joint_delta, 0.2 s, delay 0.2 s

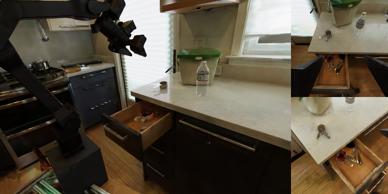R joints 0 69 73 -45 0 -1, 349 -3 278, 76 0 -65, 0 -100 1, 86. Camera -79 -473 351, 64 66 -40, 69 -72 -7

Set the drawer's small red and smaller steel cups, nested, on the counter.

R497516419559471459445
